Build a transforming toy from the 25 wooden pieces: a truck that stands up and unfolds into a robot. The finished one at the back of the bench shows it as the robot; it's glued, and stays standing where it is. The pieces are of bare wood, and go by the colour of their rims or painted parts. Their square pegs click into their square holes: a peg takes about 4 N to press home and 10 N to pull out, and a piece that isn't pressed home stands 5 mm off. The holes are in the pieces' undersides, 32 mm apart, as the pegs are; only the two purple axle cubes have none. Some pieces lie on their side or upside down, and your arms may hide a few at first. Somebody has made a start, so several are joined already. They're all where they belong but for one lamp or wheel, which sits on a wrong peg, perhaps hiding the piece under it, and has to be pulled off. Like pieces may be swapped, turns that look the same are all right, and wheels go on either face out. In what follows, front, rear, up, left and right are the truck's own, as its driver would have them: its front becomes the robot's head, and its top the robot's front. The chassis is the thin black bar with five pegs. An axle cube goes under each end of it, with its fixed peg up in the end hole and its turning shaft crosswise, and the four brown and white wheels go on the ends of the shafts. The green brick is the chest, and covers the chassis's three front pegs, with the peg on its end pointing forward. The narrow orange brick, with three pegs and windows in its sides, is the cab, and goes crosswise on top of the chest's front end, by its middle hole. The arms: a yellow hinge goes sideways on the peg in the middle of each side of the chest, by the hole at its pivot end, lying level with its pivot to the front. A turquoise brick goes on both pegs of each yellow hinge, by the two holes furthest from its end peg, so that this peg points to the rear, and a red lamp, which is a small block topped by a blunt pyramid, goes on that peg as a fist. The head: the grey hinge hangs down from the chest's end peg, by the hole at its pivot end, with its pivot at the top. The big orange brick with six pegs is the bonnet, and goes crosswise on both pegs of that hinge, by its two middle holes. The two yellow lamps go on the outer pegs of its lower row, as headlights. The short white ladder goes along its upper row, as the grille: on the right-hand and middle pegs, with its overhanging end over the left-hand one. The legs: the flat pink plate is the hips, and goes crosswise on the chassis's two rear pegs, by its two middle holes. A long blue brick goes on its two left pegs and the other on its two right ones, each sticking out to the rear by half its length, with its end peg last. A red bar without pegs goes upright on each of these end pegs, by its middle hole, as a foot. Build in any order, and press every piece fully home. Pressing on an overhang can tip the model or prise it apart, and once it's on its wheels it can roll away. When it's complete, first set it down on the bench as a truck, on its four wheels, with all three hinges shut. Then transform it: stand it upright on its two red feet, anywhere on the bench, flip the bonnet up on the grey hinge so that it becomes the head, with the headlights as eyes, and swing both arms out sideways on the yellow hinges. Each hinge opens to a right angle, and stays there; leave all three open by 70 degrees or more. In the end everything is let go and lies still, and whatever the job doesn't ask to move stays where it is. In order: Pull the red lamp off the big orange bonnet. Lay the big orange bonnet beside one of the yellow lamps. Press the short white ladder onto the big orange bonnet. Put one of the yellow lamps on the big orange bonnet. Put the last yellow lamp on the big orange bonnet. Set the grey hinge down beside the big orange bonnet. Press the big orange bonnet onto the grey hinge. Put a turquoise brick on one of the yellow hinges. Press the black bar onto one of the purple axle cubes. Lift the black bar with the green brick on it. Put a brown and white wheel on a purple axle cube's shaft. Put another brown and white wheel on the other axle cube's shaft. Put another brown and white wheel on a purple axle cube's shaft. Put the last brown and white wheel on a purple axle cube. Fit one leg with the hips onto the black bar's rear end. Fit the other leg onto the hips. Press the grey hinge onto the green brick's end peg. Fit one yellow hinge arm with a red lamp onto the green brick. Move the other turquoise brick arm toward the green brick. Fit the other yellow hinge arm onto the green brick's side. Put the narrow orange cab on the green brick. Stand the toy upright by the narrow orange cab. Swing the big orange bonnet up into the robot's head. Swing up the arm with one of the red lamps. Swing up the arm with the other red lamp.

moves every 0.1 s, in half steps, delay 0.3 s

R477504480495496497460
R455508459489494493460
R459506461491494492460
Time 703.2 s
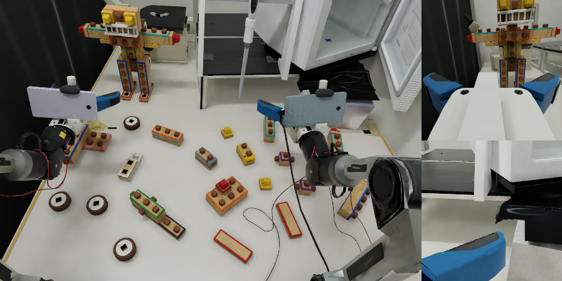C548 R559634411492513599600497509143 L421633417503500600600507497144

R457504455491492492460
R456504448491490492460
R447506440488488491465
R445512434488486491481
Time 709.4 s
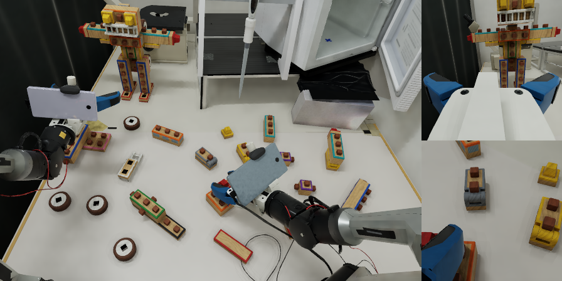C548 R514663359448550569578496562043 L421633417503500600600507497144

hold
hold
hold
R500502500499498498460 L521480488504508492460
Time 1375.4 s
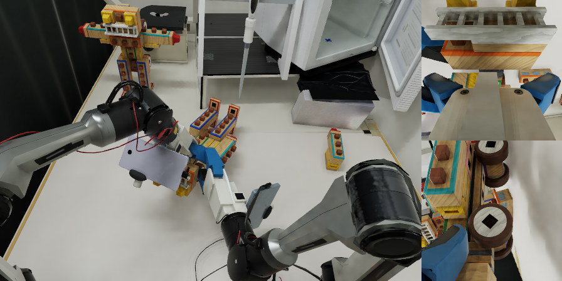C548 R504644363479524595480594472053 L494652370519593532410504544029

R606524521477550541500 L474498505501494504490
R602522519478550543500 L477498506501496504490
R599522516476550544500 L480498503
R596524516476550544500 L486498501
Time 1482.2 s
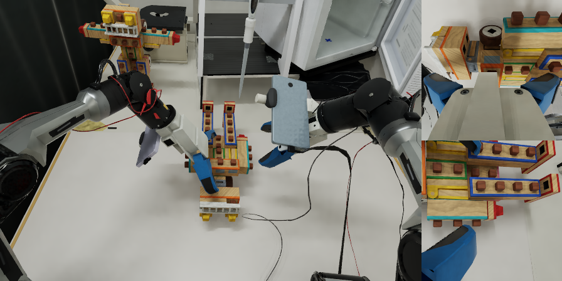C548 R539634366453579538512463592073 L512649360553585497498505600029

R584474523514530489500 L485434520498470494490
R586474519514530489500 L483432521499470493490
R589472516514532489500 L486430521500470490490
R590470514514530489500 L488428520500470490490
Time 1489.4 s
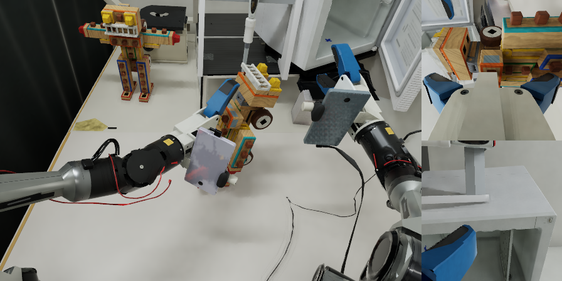C548 R569591393474489596504401489073 L517618377564525572478597486029

R494498499 L466362524532486482490
R468508498498488501500 L453376540531474478490
R439520494495480504500 L438390554530462474490
R447518494495482504500 L441400551527466476490
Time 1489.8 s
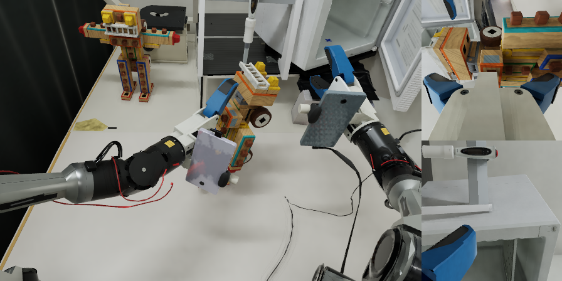C548 R566592393470489595505401490073 L517618378563524574479597486029

R468510495498488501500 L433422550524462479490
R488502497 L432440546521460481490
R494498499 L442438536521466481490
L441438531522468483490
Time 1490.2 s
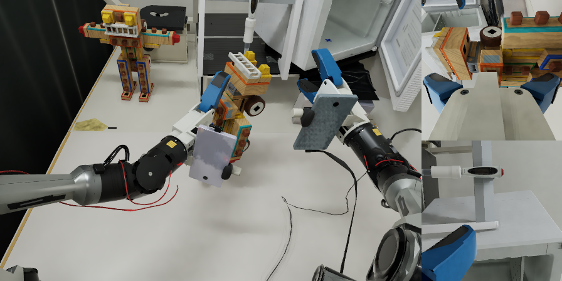C548 R560594393463491593507401493073 L513615382556518581485598489029

L444440526523472487490
L446446522523472490490
L448450521521474491490
L457450516521480494490
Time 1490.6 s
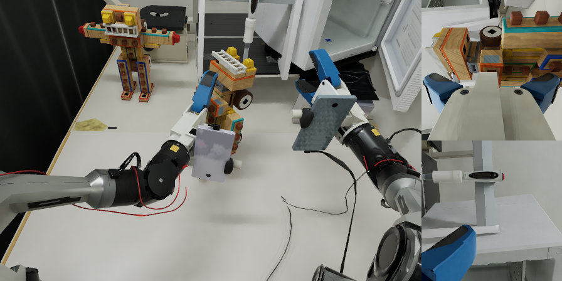C548 R558594393461491592508401493073 L507618387543514589492599488029

L463454514519486495490
L467460513519488498490
L470466511517490499490
L473470511518490501490
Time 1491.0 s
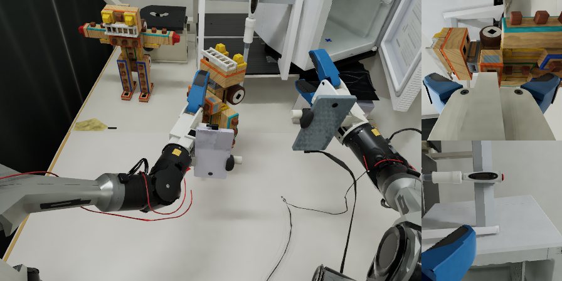C548 R558594393461490592508401493073 L503618389535511593497599490029

L476476509517492502490
L477478510515492503490
L476478511514492504490
L477476510514492504490
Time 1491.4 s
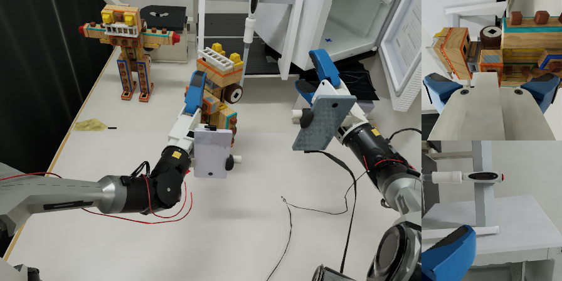C548 R558594393461490592508401493073 L502618389534508594500600491029

L477476510514492504490
L477476510514494504490
L479476509511494504490
L479476509511494504490
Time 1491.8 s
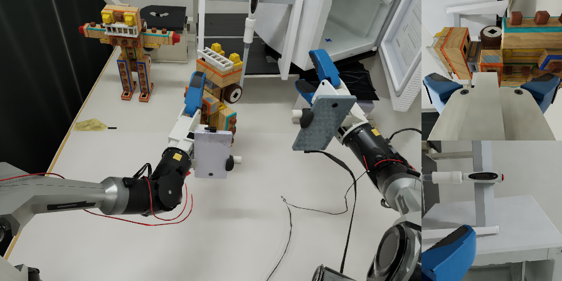C548 R558594393461490592508401493073 L502619389533507594500600492029

L479476509511494504490
L481478508510494503490
L487478506508496501490
L494478502507498499490
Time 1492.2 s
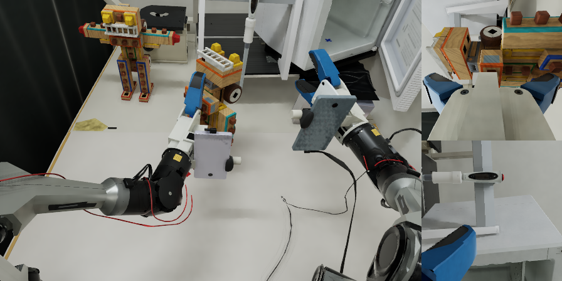C548 R558594393461490592508401493073 L501619389532506594499600494029

L502478499
L505478496
L505480496
L504480499
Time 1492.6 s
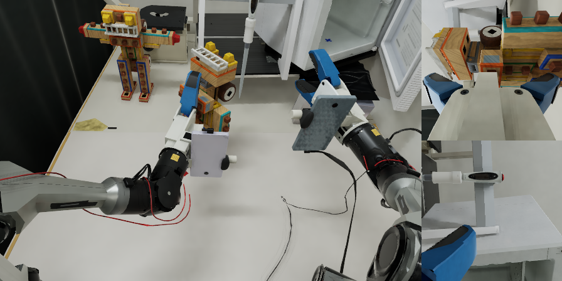C548 R558594393461490592508401493073 L498619391530505595496600496029

L504480499
L503482498
L503484498
L503484498
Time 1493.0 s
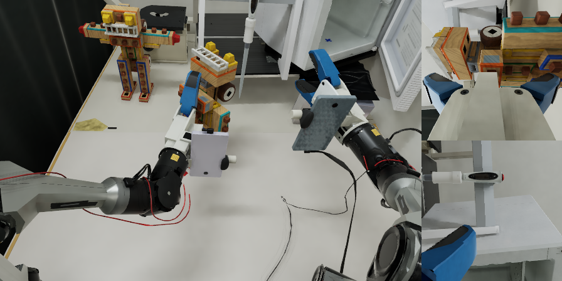C548 R558594393461490592508401493073 L498619391530505595496600496029

L503486498
L503490498
L503492498
L502494499
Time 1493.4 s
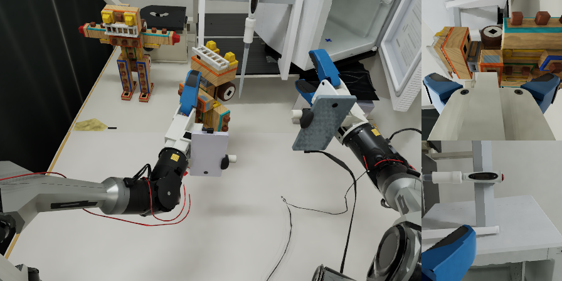C548 R558594393461490592508401493073 L498618391529504595496600497029

L500494500
hold
hold
hold
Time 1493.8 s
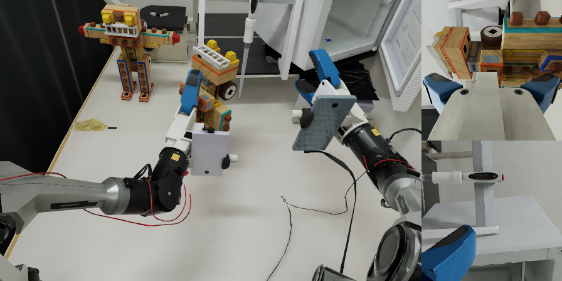C548 R558594393461490592508401493073 L498617391530504595497600497029

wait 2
L493502498503504498490
L486502496508510494490
L481508495511512491490
L479514496511512491490
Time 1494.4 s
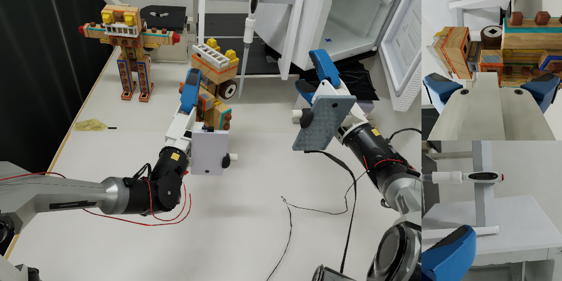C548 R558594393461490592508401493073 L498617391530503595497600497029

L482520499508506494490
L486520498503502495490
L488520501
L488524504
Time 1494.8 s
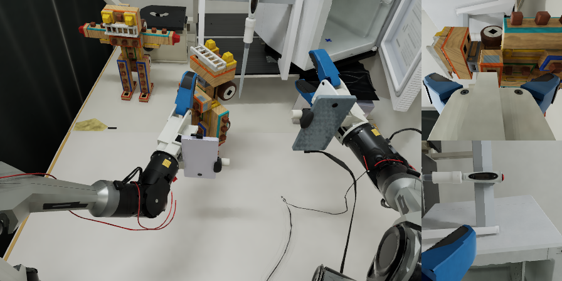C548 R558594393461490592508401493073 L497618390537497593501600503029

L485528507498496501490
L483528508497494502490
L481522508498494501490
L481518508498494501490
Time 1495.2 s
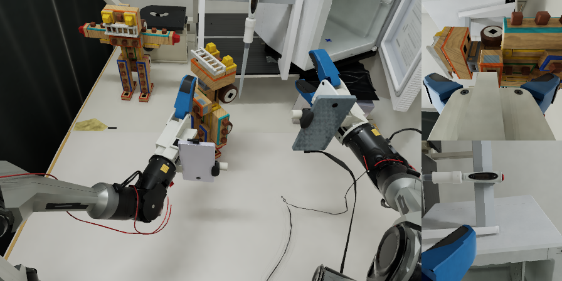C548 R558594393461490592508401493073 L498619389539495592503600504029

L481516508498494501490
L481518508498492501490
L481518508498492501490
L481516508498492501490
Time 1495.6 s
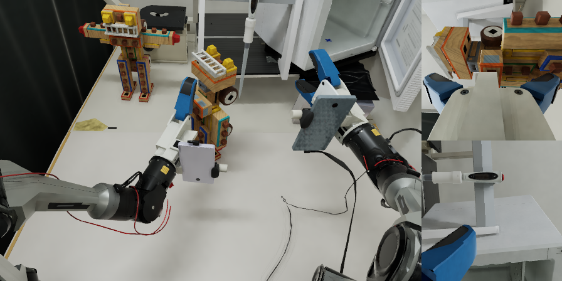C548 R558594393461490592508401493073 L498620389540496592503600504029

L482516506498494501490
L484514505498494501490
L485512504
L488512504
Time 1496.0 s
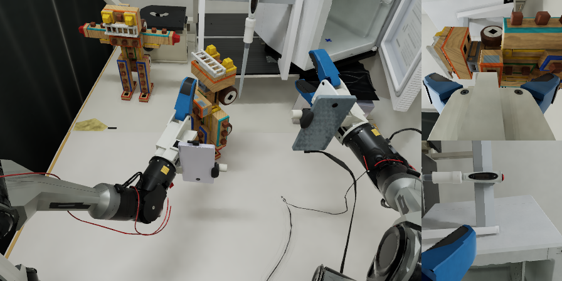C548 R558594393461490592508401493073 L498620389540495592503600504029

L490510503
L491510502
L496510501
L497510500
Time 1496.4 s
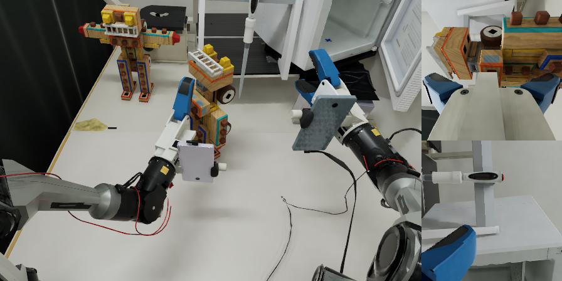C548 R558594393461490592508401493073 L497620390538495592503600504029

L497508500
L497508500
L498508501
L500508500
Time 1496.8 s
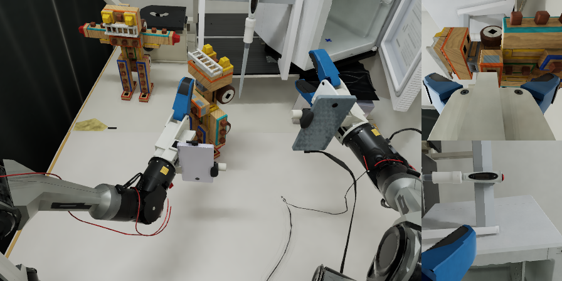C548 R558594393461490592508401493073 L496620390538494592503600505029

L500508500
L500508500
L500508500
L501506502
L501506502
L501508502
L503506500497502500533
L503506500497502500533
L503510500496502501527
L518530496488506504507
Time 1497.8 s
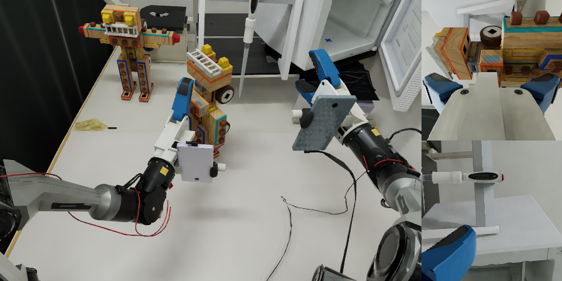C548 R558594393461490592508401493073 L496620390537494593503600505032

L522536495488508504500
L522536495488508504500
L516532495491506505500
L512526496492504503500
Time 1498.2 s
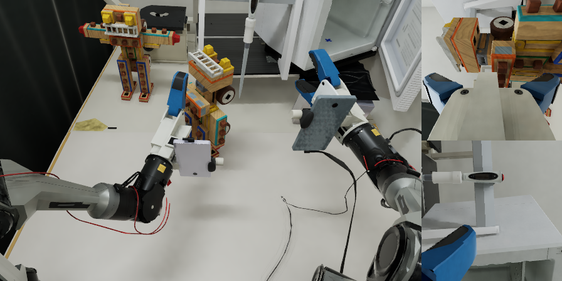C548 R558594393461490592508401493073 L493616390535490593505599509062

L508516497
L506512498
L505508496
R470500498500496500500 L493506475497500502500
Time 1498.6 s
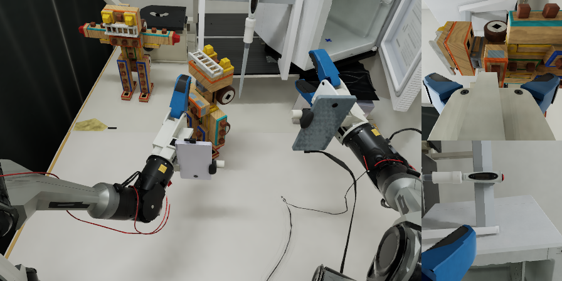C548 R558594393461490592508401493073 L495619390536494593503600506062

R439502494500492497500 L484506454494500505500
R451502496 L480504462495500504500
R454506490499498498500 L466494476500496510500
R448508485499498498500 L455486485504494518500
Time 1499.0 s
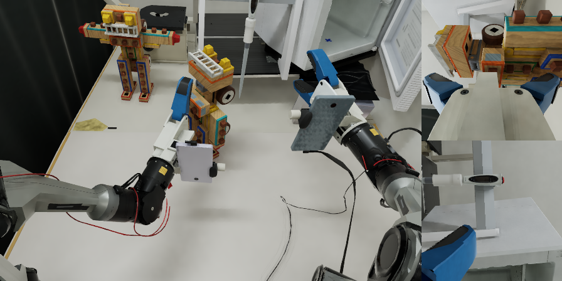C548 R555594392459490591508401493073 L495620388538495592503600504062

R438510483498496497500 L449482484506494521500
R433512476498494497500 L447480501510494525500
R435514472496494495500 L447480516512494529500
R437516471495494497500 L447478526515494529500
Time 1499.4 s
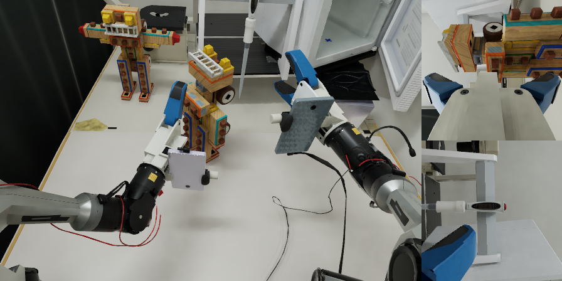C548 R545595391454491588506400493073 L492619384538497593499600504062

R438520467493492495500 L450476527518494532500
R440524463493492495500 L451476528519494534500
R446524464493492495500 L456478525518496532500
R449526461493492495500 L451478528518494536500
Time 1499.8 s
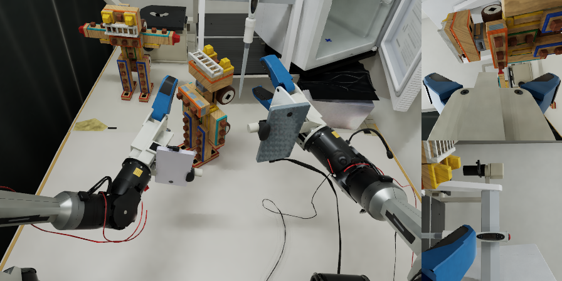C548 R530597386447494584504400495073 L483615385535496593483598510062

R449526458492490496500 L445478530519494541500
R469520471493496498500 L439480530520492545500
R490512485 L438482528520492548500
R505508496 L445482523520492548500
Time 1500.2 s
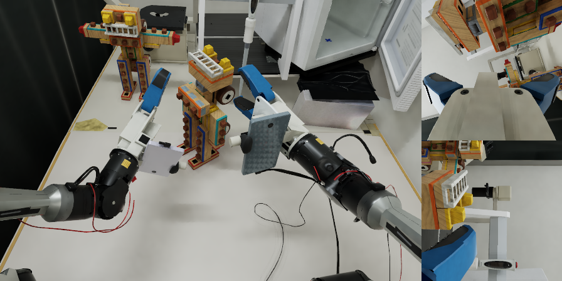C548 R518600380440498580501400498073 L475612390534494594466592518062

R510506500 L450482521520494548500
R509506498 L458480518520494548500
R509506498 L465480517520494548500
R507506499 L474476515520494548500
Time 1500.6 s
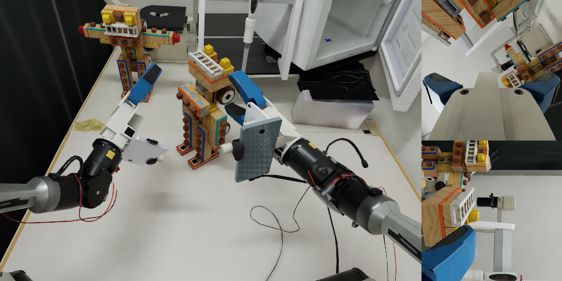C548 R515601377439499579501400500073 L465610396532493595443578525062

R504502499 L480472516521494547500
L490464516523496545500
L495460517525496544500
L505462519525496544500
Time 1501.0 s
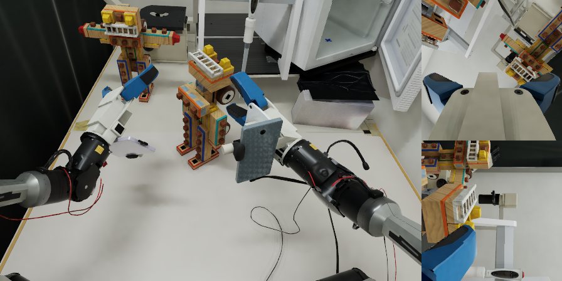C548 R516602377440500580500400500073 L460608399532492595424558530062

L509464521525496544500
L510466520526498543500
L512464519526498543500
L512464516529496543500
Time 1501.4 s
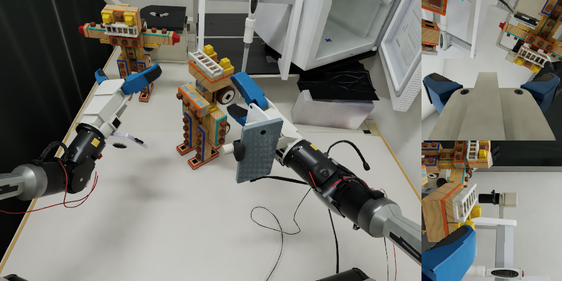C548 R516602377440500580500400500073 L460603401533488593413533535062

L512460516531496542500
L511462514531496542500
L511462514529496541500
L510464513529496541500
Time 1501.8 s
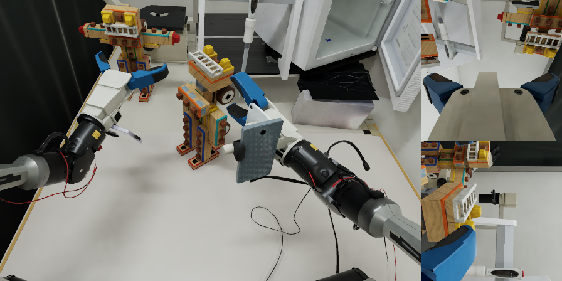C548 R516602377440500580500400500073 L463599404537485592408506538062

L507468512530494538500
L505476509523496525500
L503478508521496524500
L502478509521496524500
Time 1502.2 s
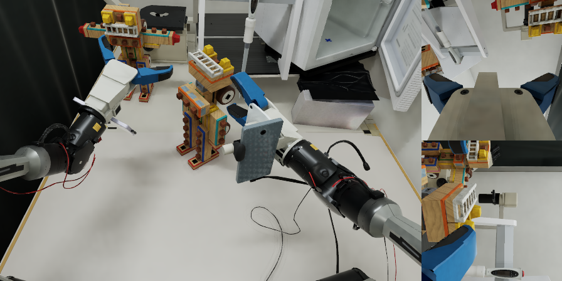C548 R516602377440500580500400500073 L466595406541482589410478536062

L502476509521496524500
L503476508524496527500
L505478509526496530500
L502480506521496524500
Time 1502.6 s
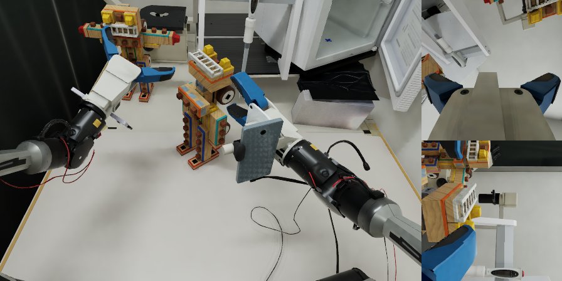C548 R516602377440500580500400500073 L467593408543479588414460532062

L498484504514498512500
L496486501507498502500
L494488502
L492488503
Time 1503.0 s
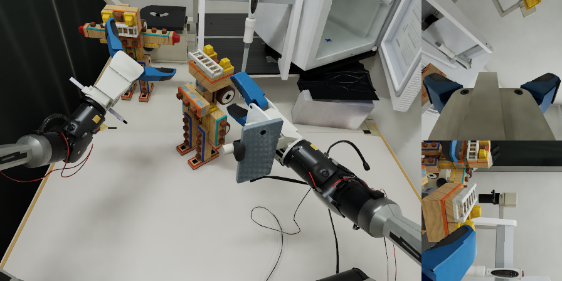C548 R516602377440500580500400500073 L469592409546477586422444527062

L492486503
L494488502
L494492502
L494496502
L494498502
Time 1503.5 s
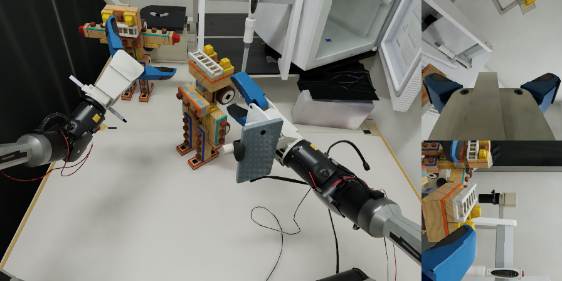C548 R516602377440500580500400500073 L469591409546476585423442526062

L496498501
L498500501
hold
hold
